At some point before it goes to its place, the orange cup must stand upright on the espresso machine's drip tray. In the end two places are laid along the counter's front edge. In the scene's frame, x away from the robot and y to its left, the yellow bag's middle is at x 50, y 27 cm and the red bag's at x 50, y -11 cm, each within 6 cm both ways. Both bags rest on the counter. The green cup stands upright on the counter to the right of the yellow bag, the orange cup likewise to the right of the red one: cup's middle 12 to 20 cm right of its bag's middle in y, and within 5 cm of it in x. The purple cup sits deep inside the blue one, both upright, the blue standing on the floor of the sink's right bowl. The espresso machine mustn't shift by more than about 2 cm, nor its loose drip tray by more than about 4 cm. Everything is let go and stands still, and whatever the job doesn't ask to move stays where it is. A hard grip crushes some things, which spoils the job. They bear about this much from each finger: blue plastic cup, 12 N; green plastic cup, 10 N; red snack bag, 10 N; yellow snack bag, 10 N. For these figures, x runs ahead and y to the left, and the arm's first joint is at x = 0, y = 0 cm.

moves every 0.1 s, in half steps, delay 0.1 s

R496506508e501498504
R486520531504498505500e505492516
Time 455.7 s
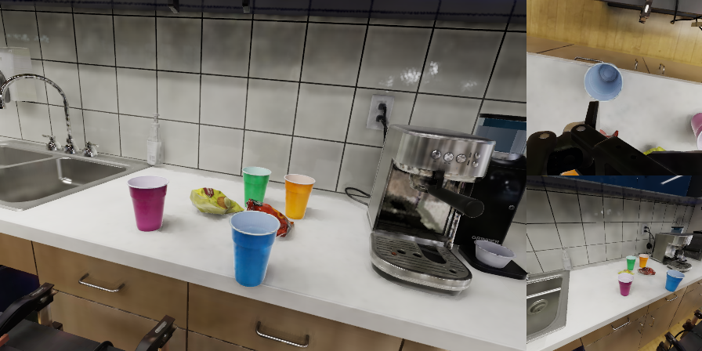C517 R483476345508599491400508505087e432412240

R470544566509496508500e508484534
R446574604513494513500e514476557
R427604632516494518500e518470579
R414628647519496521500e520468598
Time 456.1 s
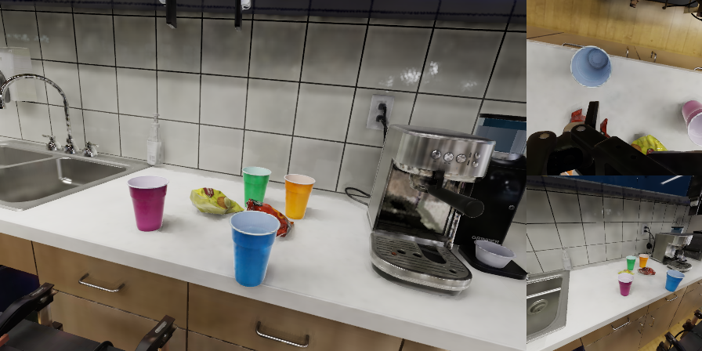C517 R478482354504600496400504503087e433411245

R408646649520502523500e524470613
R406658643520508523500e522474624
R410664630520514523500e522480630
R419664611517520519500e520488631
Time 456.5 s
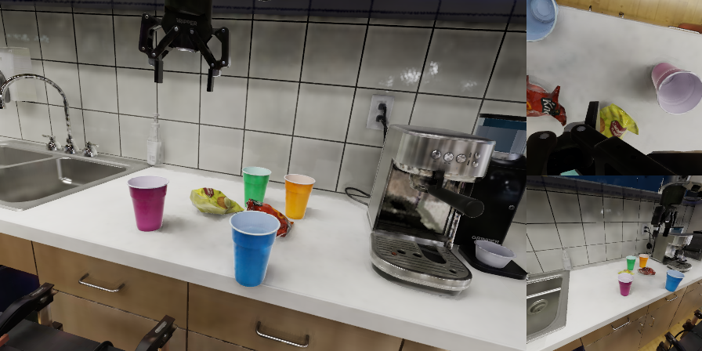C517 R462506379490599508401490503087e437406263

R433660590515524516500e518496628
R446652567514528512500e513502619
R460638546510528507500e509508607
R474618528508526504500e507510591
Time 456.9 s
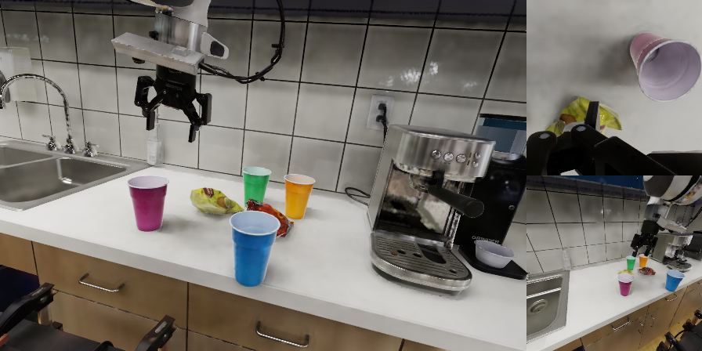C517 R454527390485598516402483512087e439405279

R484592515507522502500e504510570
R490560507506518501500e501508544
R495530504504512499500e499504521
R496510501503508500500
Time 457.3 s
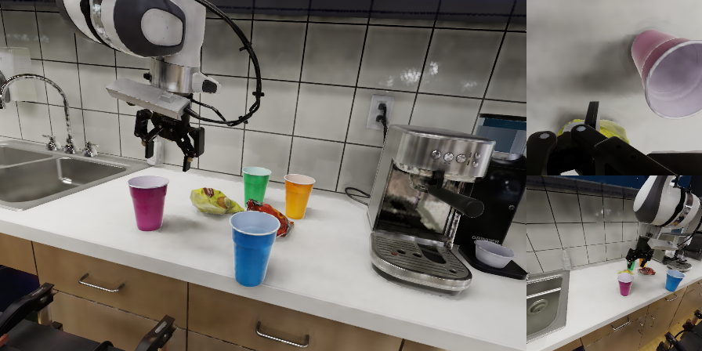C517 R452541392485597519404481521087e440407290

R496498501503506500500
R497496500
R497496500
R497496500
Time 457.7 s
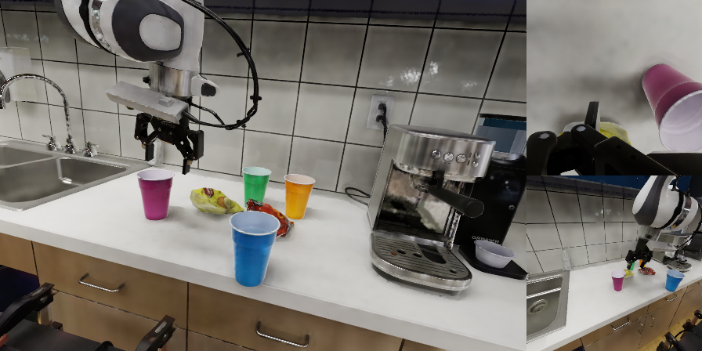C517 R451542393486597520404481522087e440407292

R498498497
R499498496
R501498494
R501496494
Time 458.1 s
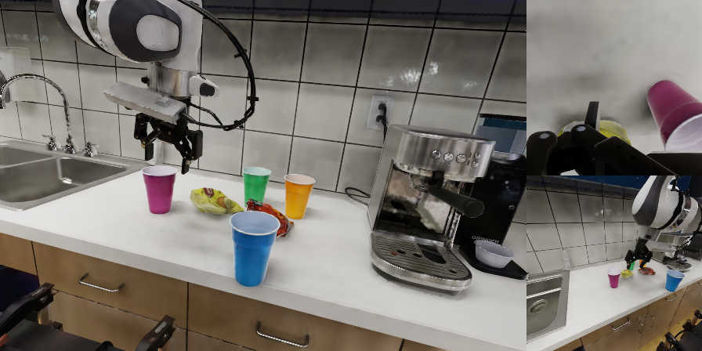C517 R451542393486597521405481523087e440407292

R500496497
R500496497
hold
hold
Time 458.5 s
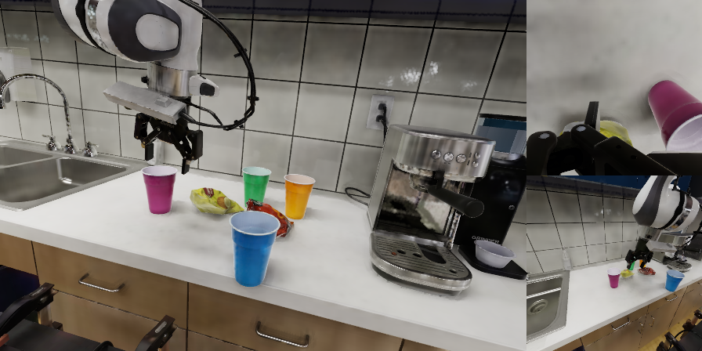C517 R451542393486597521405481524087e440407291

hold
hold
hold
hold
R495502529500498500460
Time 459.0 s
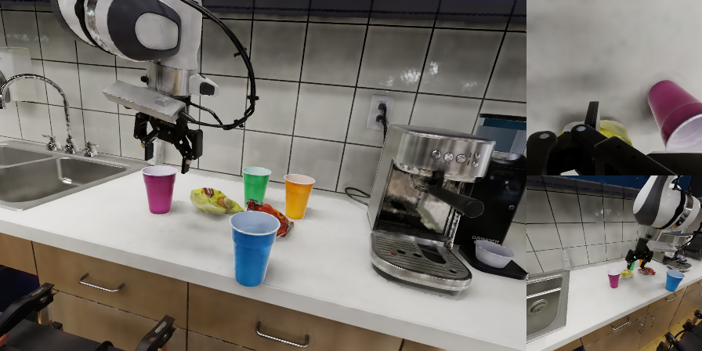C517 R451542392486597521405481523087e440407291

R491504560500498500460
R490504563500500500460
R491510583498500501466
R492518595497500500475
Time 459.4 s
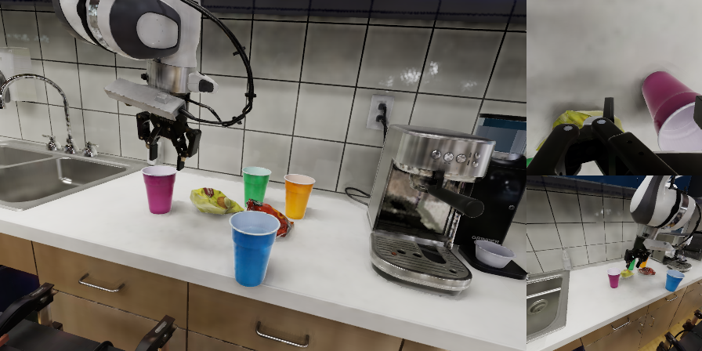C517 R450540397486596523405481523061e440407293

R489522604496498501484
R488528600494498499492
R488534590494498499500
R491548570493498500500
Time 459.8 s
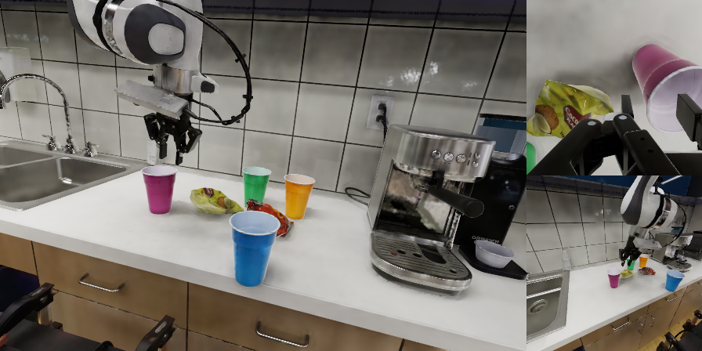C517 R448541409486596524405480524040e440410301

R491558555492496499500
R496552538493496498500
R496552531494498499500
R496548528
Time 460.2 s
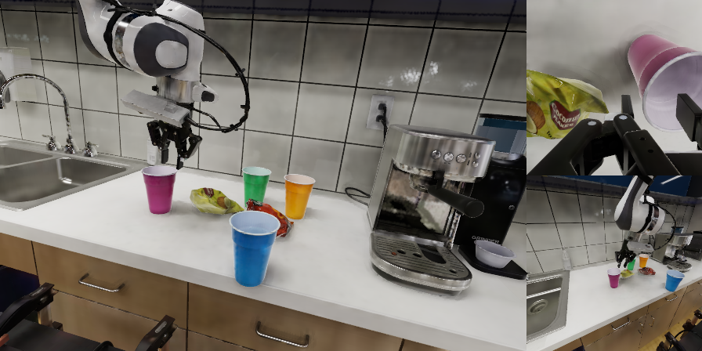C517 R447546414485596522405480524040e441413309

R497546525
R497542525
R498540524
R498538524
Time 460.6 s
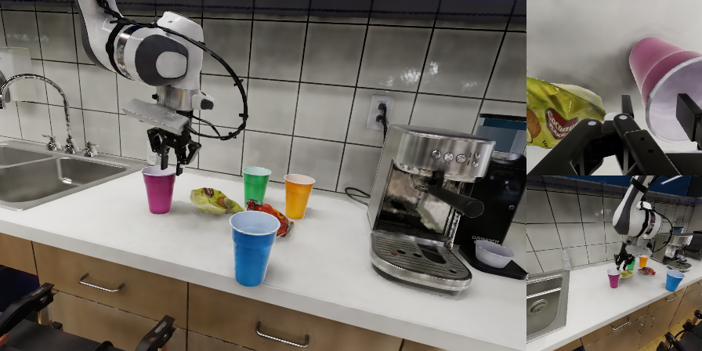C517 R446550415485597521405480524040e442415313

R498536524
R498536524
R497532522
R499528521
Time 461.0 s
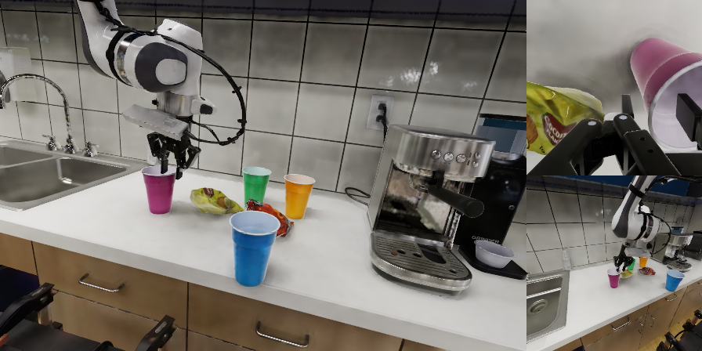C517 R446553416485597521405480524040e442416315

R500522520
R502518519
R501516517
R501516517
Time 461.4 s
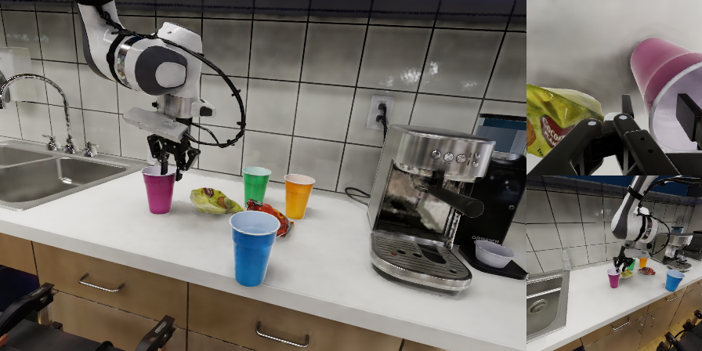C517 R446554417485597521405480524040e442417316

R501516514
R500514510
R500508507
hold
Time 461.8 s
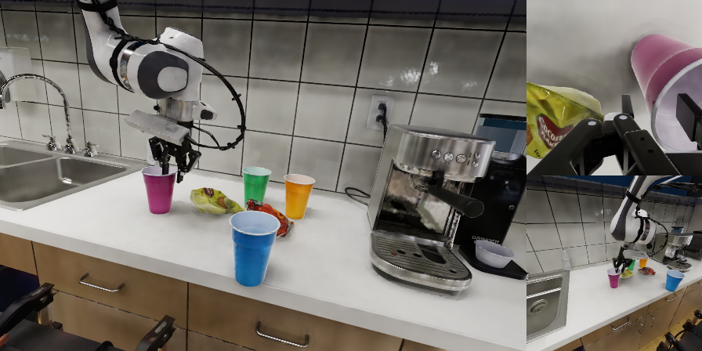C517 R446556419485597521405480524040e442418318

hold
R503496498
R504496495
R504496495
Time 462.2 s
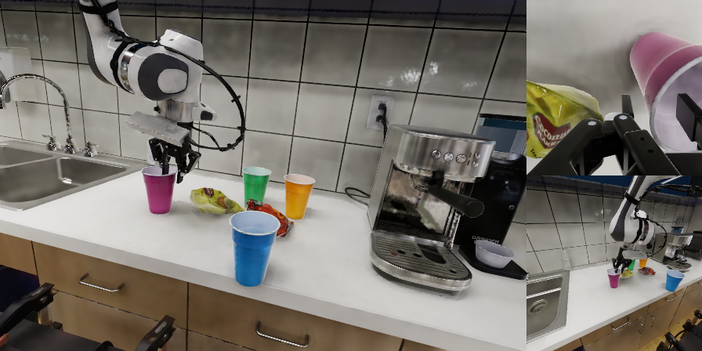C517 R446556419485597521405480523040e442419319

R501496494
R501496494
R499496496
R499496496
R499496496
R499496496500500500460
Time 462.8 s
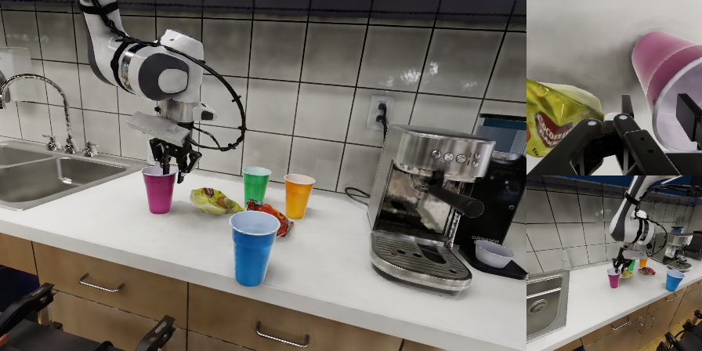C517 R446557419485597521405481523040e442419319

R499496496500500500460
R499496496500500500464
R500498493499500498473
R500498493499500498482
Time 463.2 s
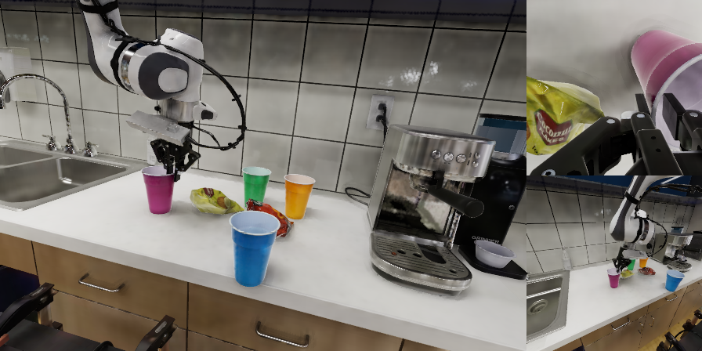C517 R446556420486597521405481523014e442419319

R500498493499500498491
R501476494500500500495
R504456495500500500495
R511438484500500500495
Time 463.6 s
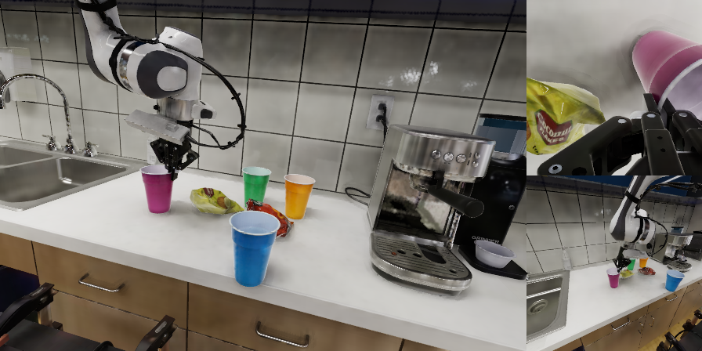C517 R446555419486597522405481523006e442418318

R516428472
R531416448
R546408429
R559398412
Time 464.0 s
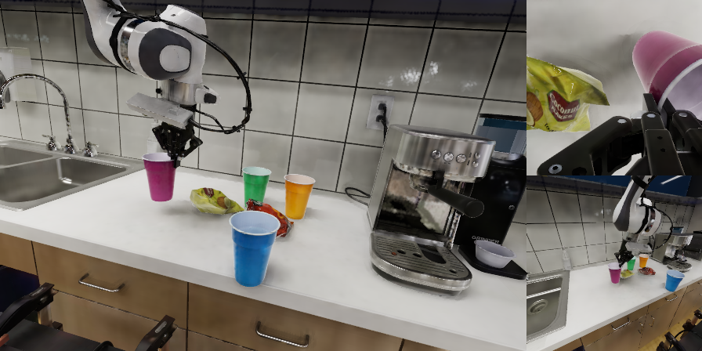C517 R449545417486596523405480523006e441414309

R566392402
R569398396
R568406395
R563430398
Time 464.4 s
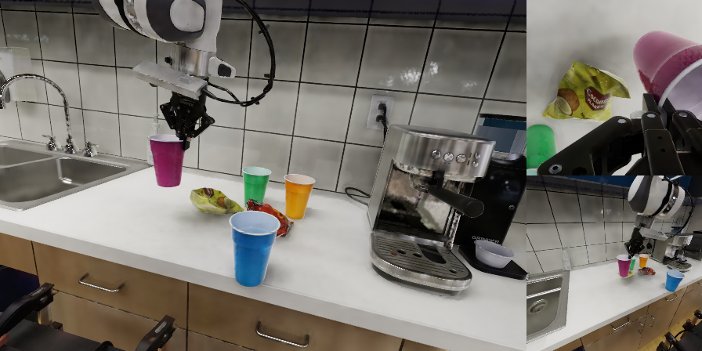C517 R459528403485596523405479524006e441407291

R560450404
R552468417496496498495
R555482420495496496495
R559490419496496495495
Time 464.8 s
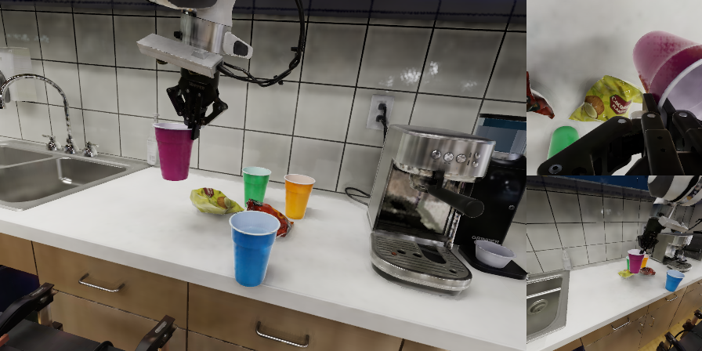C517 R466522392484596523405479524006e440405278

R563492418
R572492420
R577492423
R581490425
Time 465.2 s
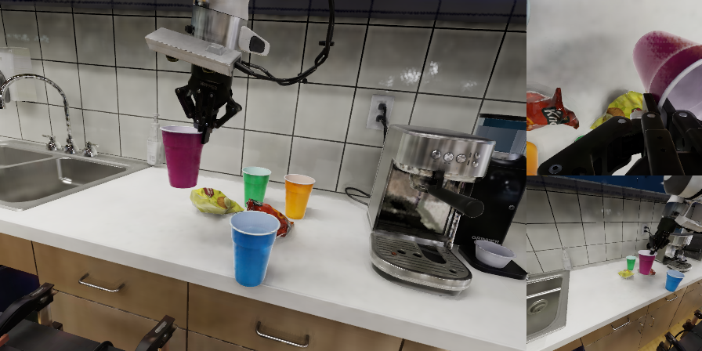C517 R475522381485596522405479524006e440405271

R564492443
R568492450
R575492453
R587492449
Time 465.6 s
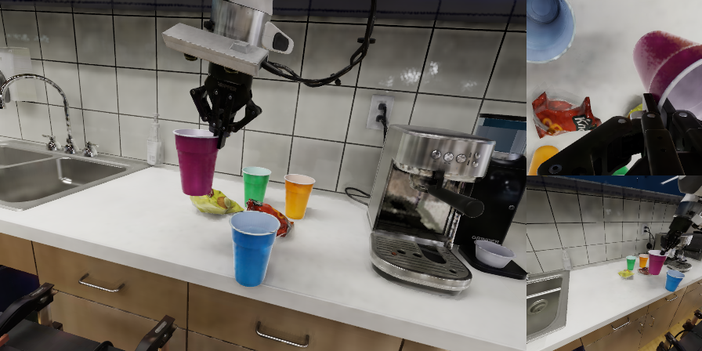C517 R484522373485596523405479523006e440405266

R575492457
R581490458
R584488461
R589486462
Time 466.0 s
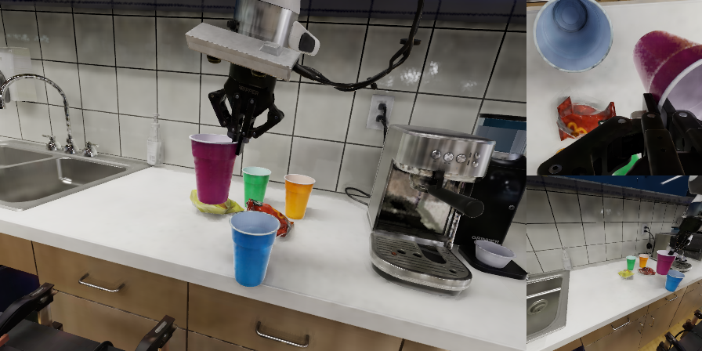C517 R493522366485596523405479523006e440406265

R586486464495498496495
R579488472495498496495
R570492476493498498495
R564494481493498498495
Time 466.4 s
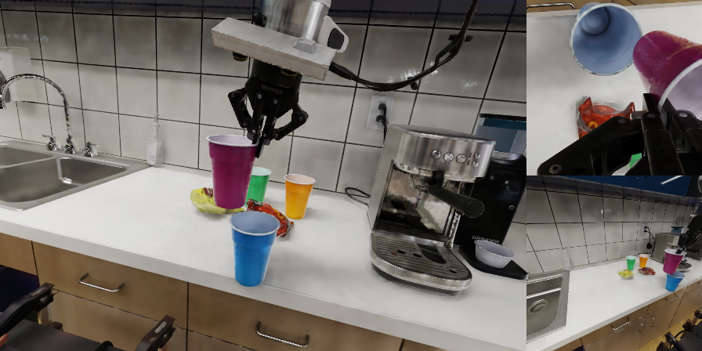C517 R501521361485596525405479523006e441406264

R559496485492498496495
R556496487492498496495
R551496488492498496495
R551496488492498496495
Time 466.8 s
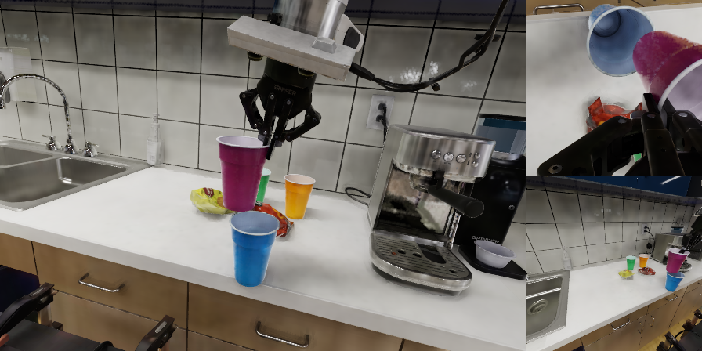C517 R506521359485596525405479523006e442406265

R550496487492498496495
R550496487492498496495
R544496489492498496495
R540496492492498496495
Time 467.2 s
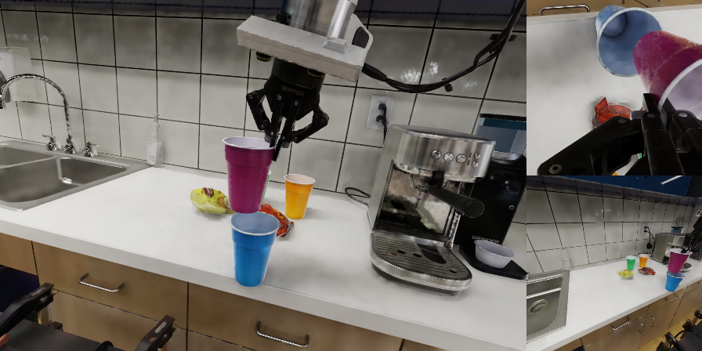C517 R508521357485596525405479523006e443406266

R536496495492498496495
R534496494492498496495
R534496494492498496495
R534496494492498496495
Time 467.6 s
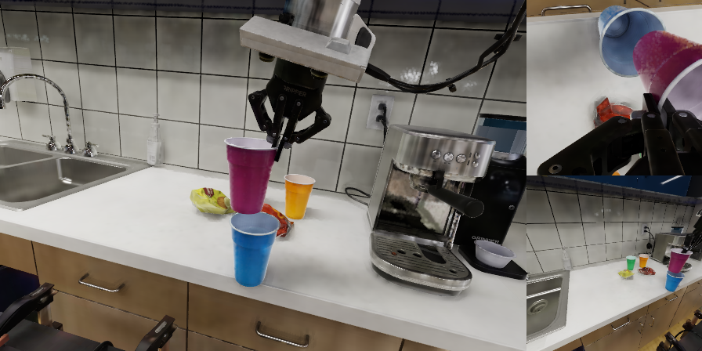C517 R509521357485596524405479523006e443406266

R528496496493498498495
R520498500
R508500501
hold
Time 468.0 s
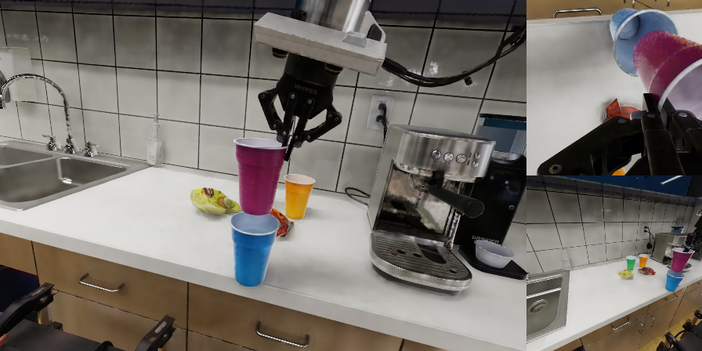C517 R513521356486597521405481523006e444405268

hold
R496498501
R496498501
hold
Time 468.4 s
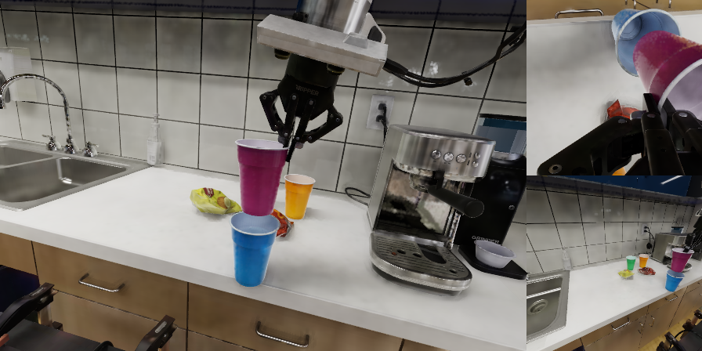C517 R513521357486597521404481523006e444405269

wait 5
R498520497
R498544497504500502495
R498572497
R502596499507502500495
